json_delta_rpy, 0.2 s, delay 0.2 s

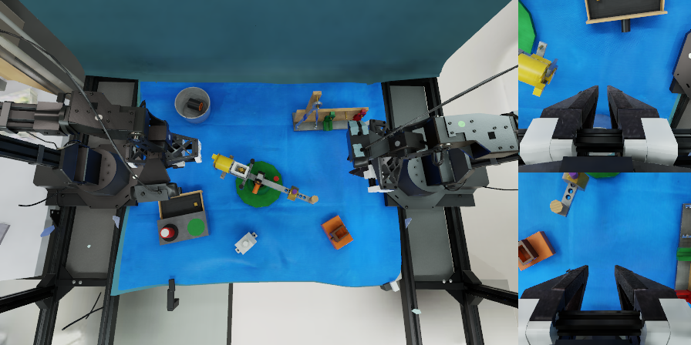R -13 -211 202, -1 34 -94, 100 5 0, 28. L -6 217 180, -7 0 -100, -9 100 1, 9. Camera -167 21 772, 23 -2 -97, 0 -100 2

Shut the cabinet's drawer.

{"left": {"position": {"x": -1.9, "y": 8.0, "z": -28.6}, "rotation": {"roll": -0.1, "pitch": -0.6, "yaw": 1.2}}}
